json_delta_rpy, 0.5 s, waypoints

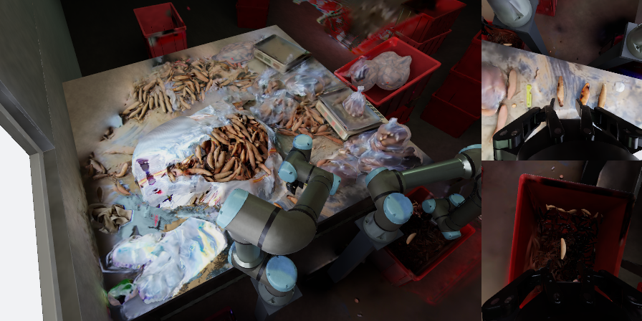R -65 -816 414, 0 1 -100, 97 23 0, 61. L 302 4 921, -11 -2 -99, -24 97 1, 49. Camera -203 563 2071, 54 -28 -80, -46 -89 0

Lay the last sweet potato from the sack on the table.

{"right": {"position": {"x": -0.1, "y": -0.1, "z": 0.2}, "rotation": {"roll": -0.1, "pitch": 0.0, "yaw": 0.0}}, "left": {"position": {"x": 6.9, "y": 16.6, "z": 54.6}, "rotation": {"roll": -0.1, "pitch": -0.1, "yaw": 0.0}, "grip": 0.55}}
